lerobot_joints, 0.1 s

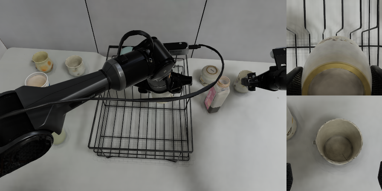R joints -18 108 -67 45 25 -67, 461 -379 118, 60 13 -79, 19 -98 -1, 85. L joints -49 122 -109 13 62 -56, 364 -56 174, 34 -11 -93, 0 -99 12, 62. Camera 2 -28 686, 55 4 -84, 7 -100 0
{"right_j1.pos": -17.7, "right_j2.pos": 108.0, "right_j3.pos": -67.0, "right_j4.pos": 44.8, "right_j5.pos": 24.8, "right_j6.pos": -66.7, "right_grip.pos": 85, "left_j1.pos": -49.4, "left_j2.pos": 121.7, "left_j3.pos": -108.9, "left_j4.pos": 12.7, "left_j5.pos": 62.4, "left_j6.pos": -55.7, "left_grip.pos": 62}

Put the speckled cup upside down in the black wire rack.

{"right_j1.pos": -17.6, "right_j2.pos": 108.7, "right_j3.pos": -67.5, "right_j4.pos": 44.5, "right_j5.pos": 23.6, "right_j6.pos": -66.4, "right_grip.pos": 86, "left_j1.pos": -49.4, "left_j2.pos": 121.7, "left_j3.pos": -108.9, "left_j4.pos": 12.7, "left_j5.pos": 62.4, "left_j6.pos": -55.7, "left_grip.pos": 50}
